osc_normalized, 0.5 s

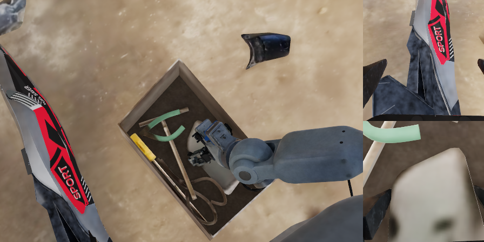R 376 -186 12, 50 6 -86, 18 -98 4, 95. L 306 217 225, 81 -11 -58, -14 -99 0, 101. Camera 126 42 1219, 26 -17 -95, -55 -84 0

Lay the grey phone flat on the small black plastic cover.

[0.015, 0.009, 0.117, 0.025, -0.178, 0.000, -0.06, 0.000, 0.000, 0.000, 0.000, 0.000, 0.000, -1.00]
